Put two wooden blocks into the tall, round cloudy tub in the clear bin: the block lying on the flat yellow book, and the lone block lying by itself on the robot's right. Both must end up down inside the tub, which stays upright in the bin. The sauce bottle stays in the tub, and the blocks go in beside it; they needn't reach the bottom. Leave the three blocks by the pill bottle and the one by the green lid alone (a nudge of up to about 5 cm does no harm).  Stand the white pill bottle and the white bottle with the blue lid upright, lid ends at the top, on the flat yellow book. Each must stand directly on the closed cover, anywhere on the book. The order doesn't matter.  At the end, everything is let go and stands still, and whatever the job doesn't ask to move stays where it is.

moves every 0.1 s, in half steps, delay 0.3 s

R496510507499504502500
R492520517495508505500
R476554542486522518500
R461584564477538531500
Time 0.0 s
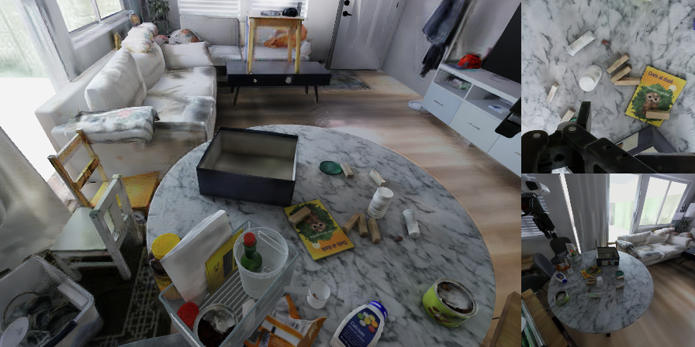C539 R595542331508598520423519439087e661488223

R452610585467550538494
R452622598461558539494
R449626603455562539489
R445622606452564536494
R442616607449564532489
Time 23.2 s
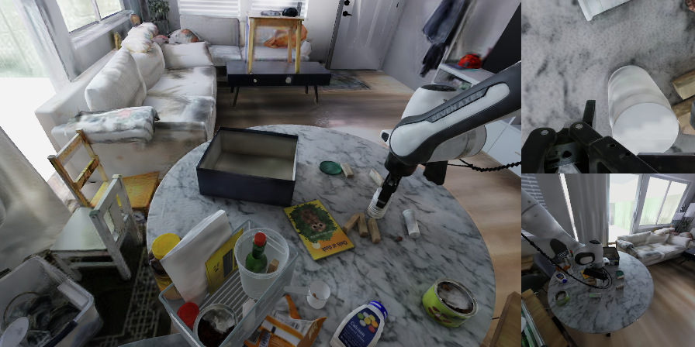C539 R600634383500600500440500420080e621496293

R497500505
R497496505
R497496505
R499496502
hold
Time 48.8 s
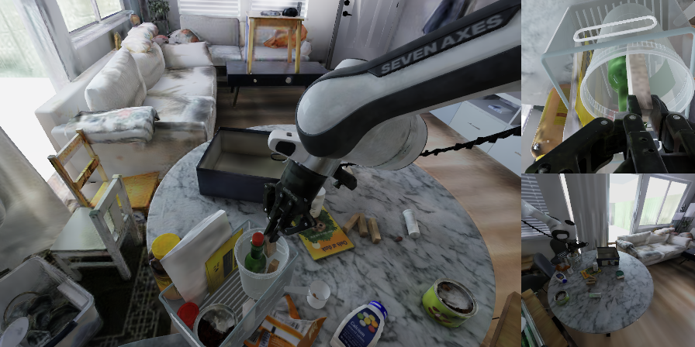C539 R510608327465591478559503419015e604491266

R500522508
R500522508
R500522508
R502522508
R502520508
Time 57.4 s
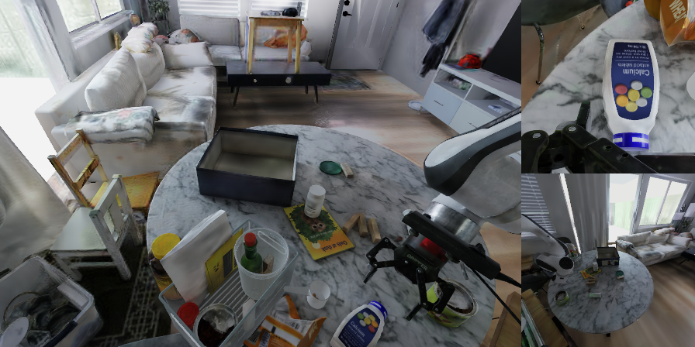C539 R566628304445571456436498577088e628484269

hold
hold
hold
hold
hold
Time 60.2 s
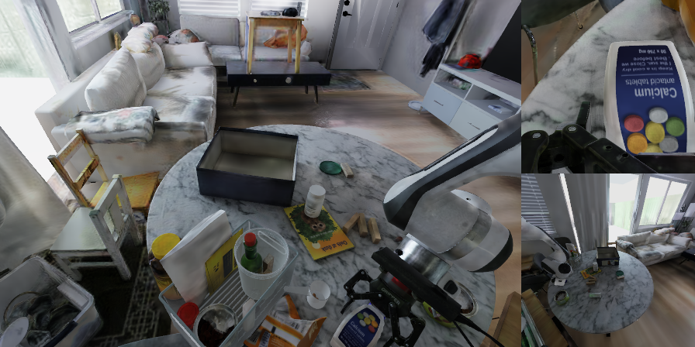C539 R556644295445571456439502580087e604492271

hold
hold
hold
hold
hold
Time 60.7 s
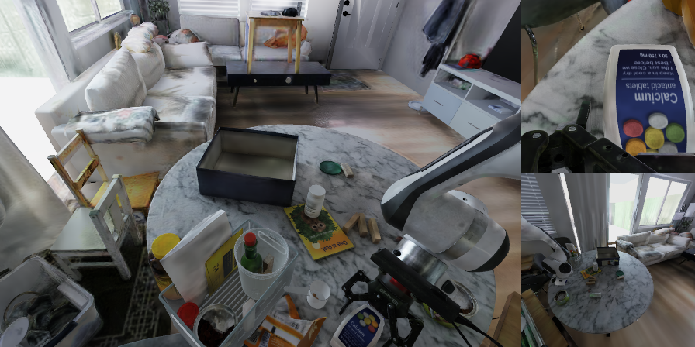C539 R555645295445571456437500578087e603493270

hold
hold
R499498498500502500460
R499498498500502500460
R499498498500500500460
R501498498500500500460
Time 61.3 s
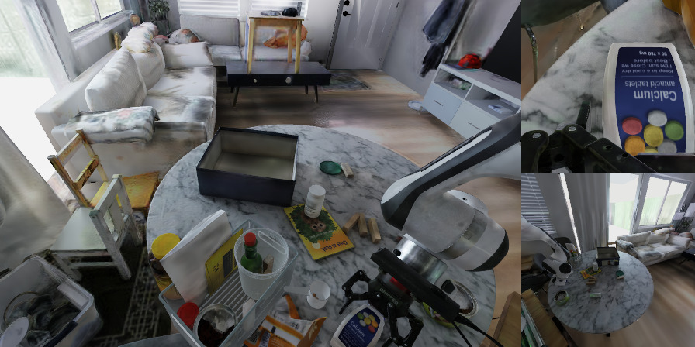C539 R555645295445571456438500578084e603493270

R501498498500500500460
R501498498500500500460
R501498498500500500460
hold
hold
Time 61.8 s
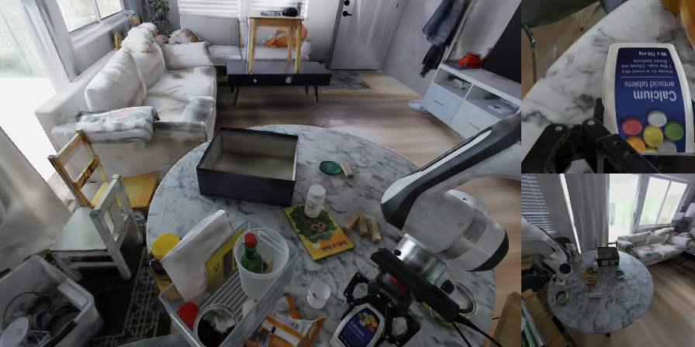C539 R555645295445571456438500578067e604492270

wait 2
R501484498
R501470498
R501420504502498501490
R501374510504496501490
R497330526517492508490
R491302537526486518490
R490308555546474531490
R491326569558464540490
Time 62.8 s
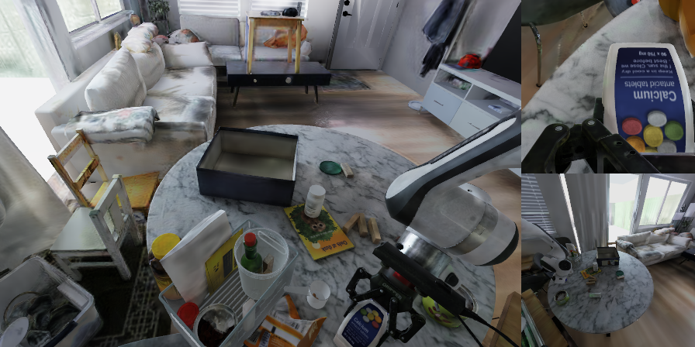C539 R556636297448573456434499575067e616488268

R498368583573454542490
R503408595583446540490
R504450600590440534490
R503478605595436528490
R502504607595434522490
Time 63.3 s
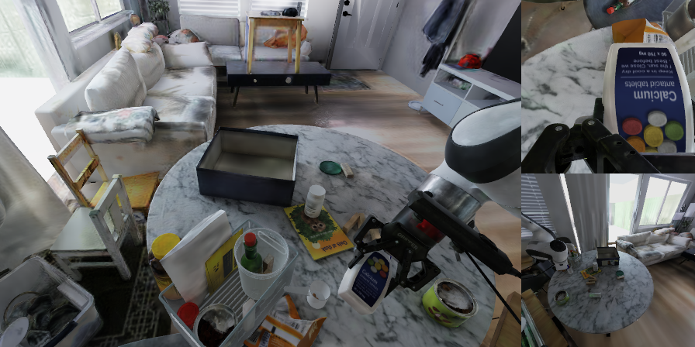C539 R553608310441575470423460550067e648482264

R494514609596434520490e449500526
R488522609593438514490
R486530609589442509490
R487528592569458502490
R486534595568458498490
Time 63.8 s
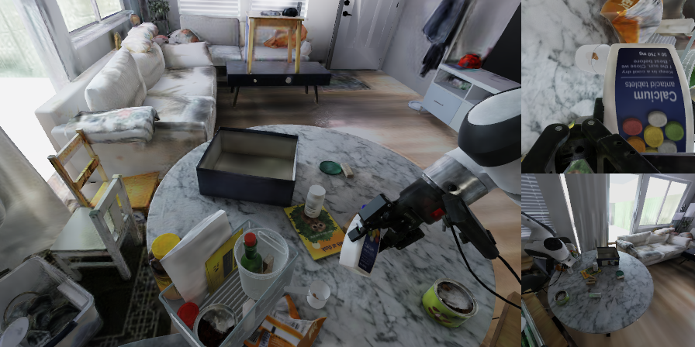C539 R554607325435575489426434488067e651483266

R486536601574456497490
R485544607578454496490
R487536590563464496490
R487542597567460495490
R484554602577456492490
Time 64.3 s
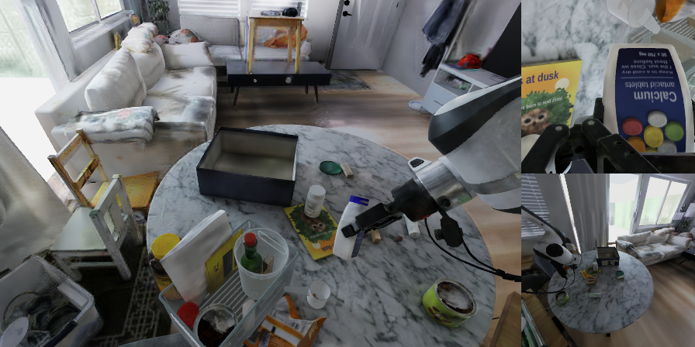C539 R553613337433574503438446443067e637483268

R483568614586450489490
R486578609581454487490
R490584602571460485490
R495570580550472487490
R493554560532482489490
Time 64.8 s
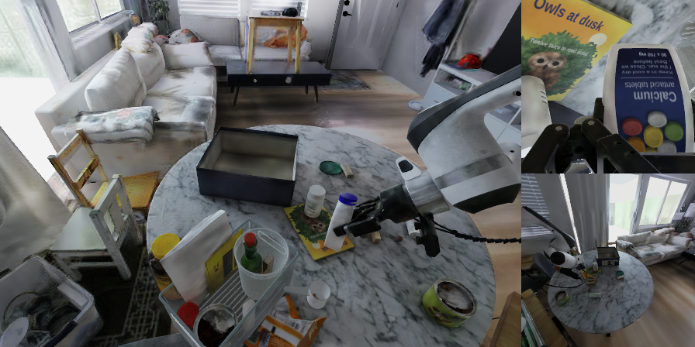C539 R552622349431570517456477413067e615487268

R491532544519490493490
R488512534512494497490
R489500530508496500490e492510515
R489494528509496502490
R493494527507498502490
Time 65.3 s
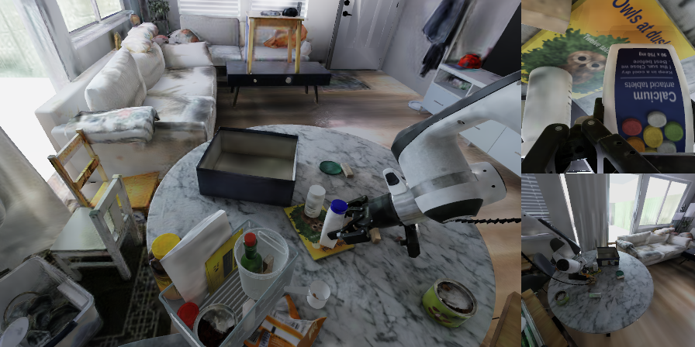C539 R552632355433571523465497406067e598495268

R492492525507498502490
R493494520505498503490
R495496514
R495500505
hold
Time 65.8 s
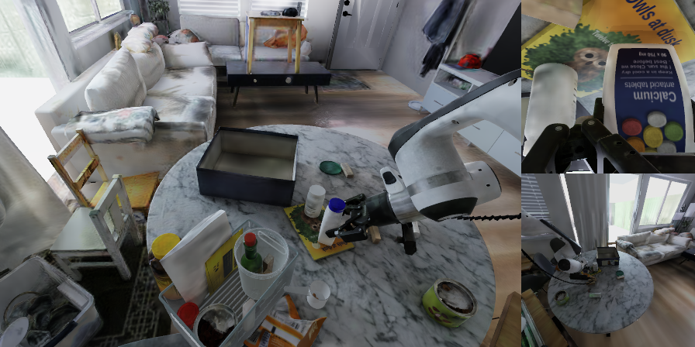C539 R551631358433570524466499406067e597496269

R499504496
R499504496
hold
hold
hold
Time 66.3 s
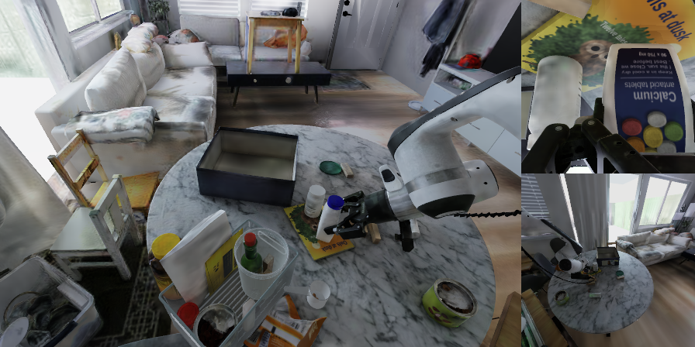C539 R550631359432569524466500406067e597497270

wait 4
R500502500
R499508502
R497512503
R497516505
R499518504
R499518504
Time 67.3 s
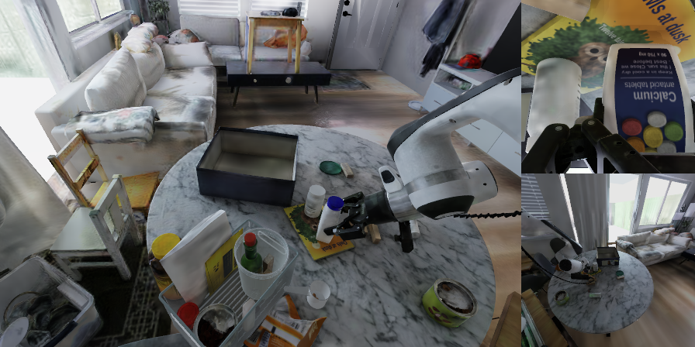C539 R550632359432569524466499406067e596497270

R499518504
R499518504
R500516506
R500518506
R503518505
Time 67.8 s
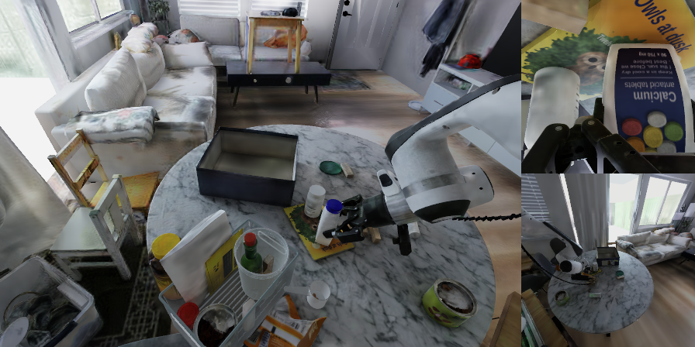C539 R550635359432569524466499406067e593499270

R503518503
R500500500500500500490
hold
hold
hold
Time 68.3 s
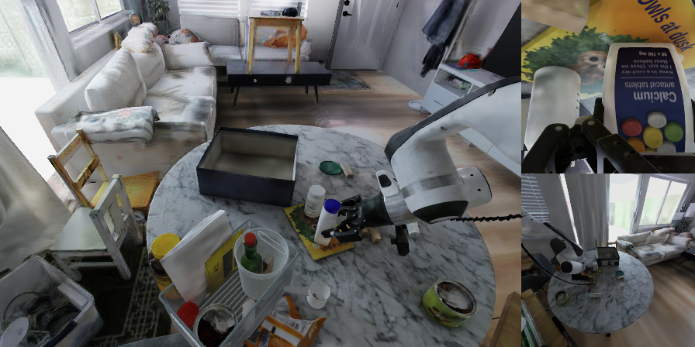C539 R550635359431568524466499406067e593500270

R500500500500500500521
R500500500500500500521
R500500500500500500521
R502500499500500500514
R502500499500500500505
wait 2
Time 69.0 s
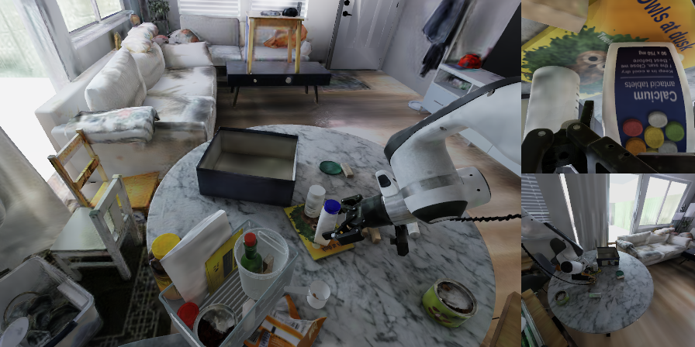C539 R549635359431568524466499406088e593500270

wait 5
R508490498
R513482494
R534458489
R553436480
R568412469
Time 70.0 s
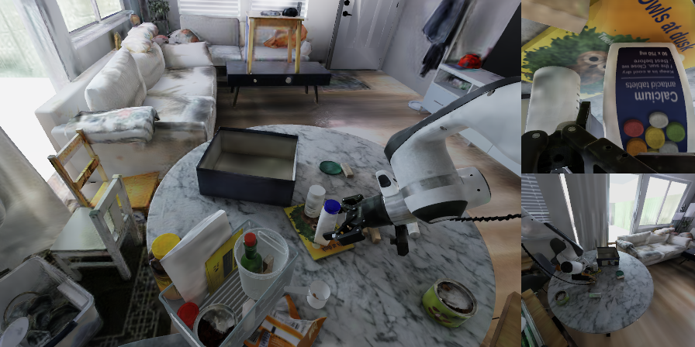C539 R549634359431568524466499406088e595498270

R574394458
R567386449
R559384443496496507500
R545396444494496510500
R532410448492498510500
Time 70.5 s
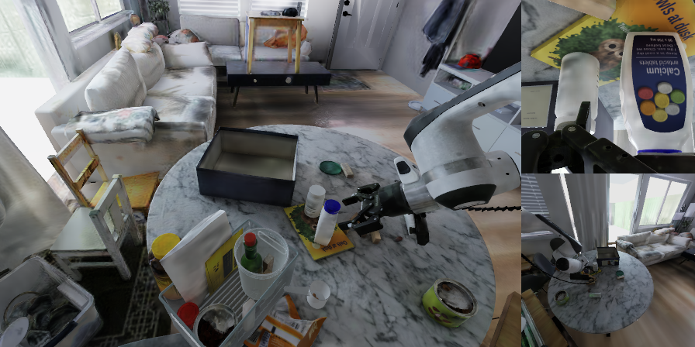C539 R561622360434570527465503407088e613490270

R517436454492498510500
R509462463492498508500
R502484470491498506500
R500502477492498502500
R501510481492500500500
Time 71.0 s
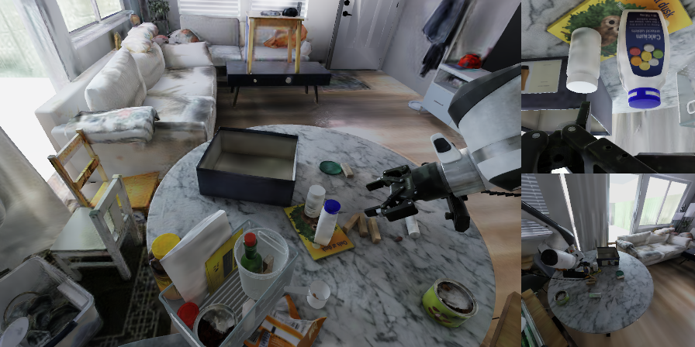C539 R568606356432568527465502406088e645483269

R502514483493500498500
R502516485493500496500
R501514489493500498500e489498497
R500508494
R499506498
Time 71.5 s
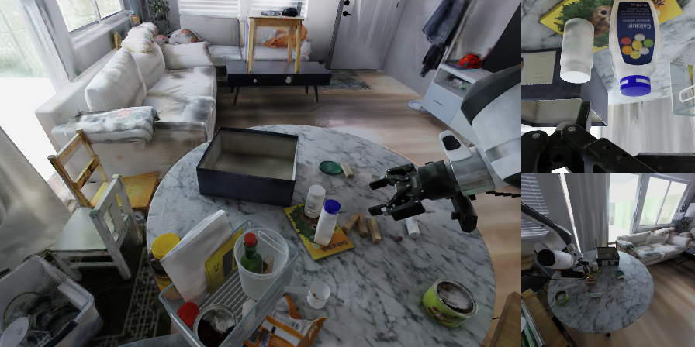C539 R568605354430567525466500406088e652483269

R501504502
R501504504
R501504504
hold
hold
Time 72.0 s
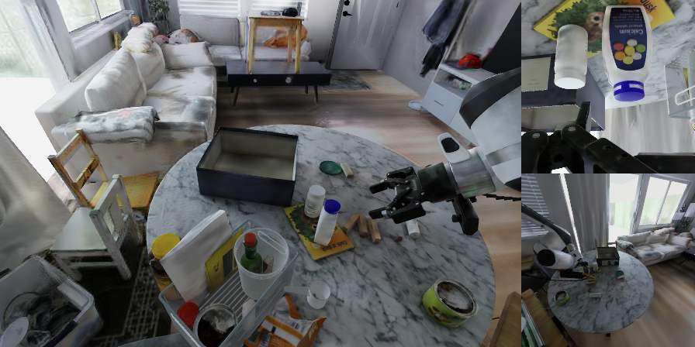C539 R568606353431568524466498406088e652483269

hold
R497498503
R497496503
R499496502
R499496504
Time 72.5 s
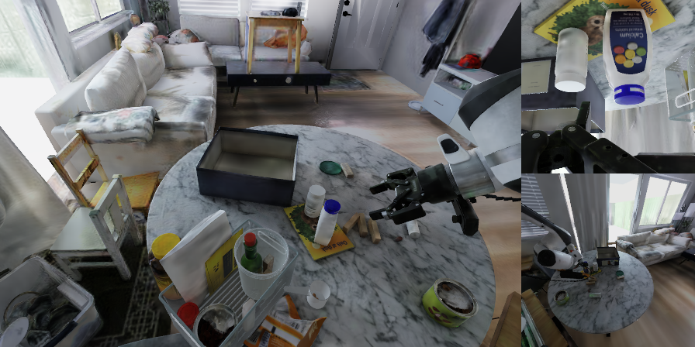C539 R568606352431568524466498406088e651483269

R499496502
hold
hold
hold
hold
hold
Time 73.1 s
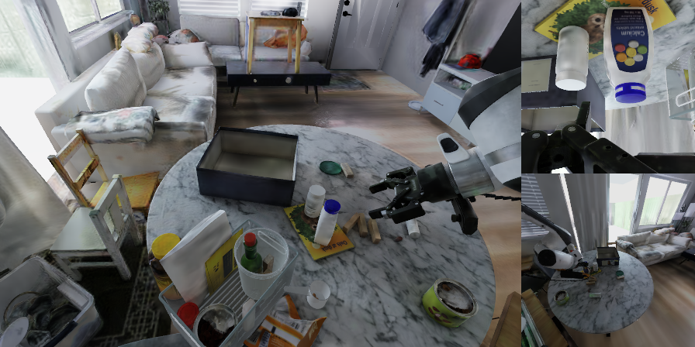C539 R568606353431568524466499406088e651483269

hold
hold
hold
hold
hold
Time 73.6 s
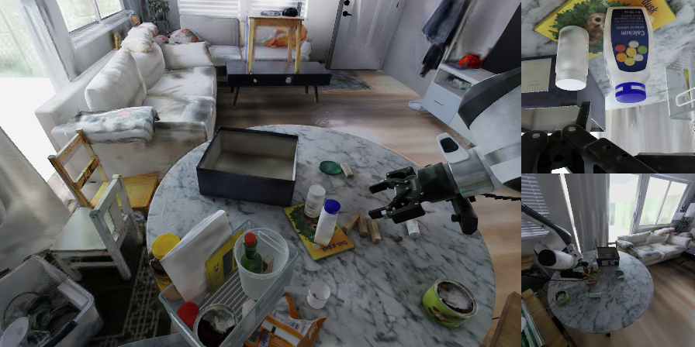C539 R568606353431568524466498406088e651483269

hold
hold
hold
hold
hold
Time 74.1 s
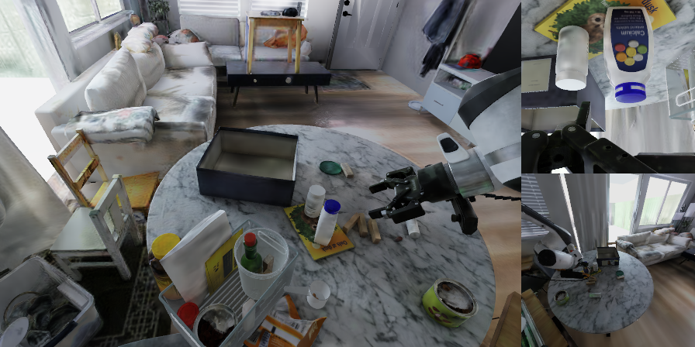C539 R568606353431568524466498406088e651483269

done
